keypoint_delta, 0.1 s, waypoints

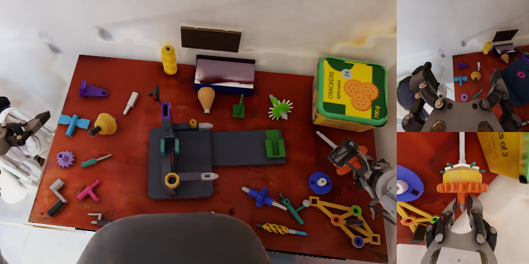R 442 793 207, 10 87 48, 69 -41 60, 23. L -372 558 284, 24 27 93, 97 3 -26, 121. Camera 852, 0 93 37, 100 0 0

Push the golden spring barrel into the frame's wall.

R499494500516490514484508487
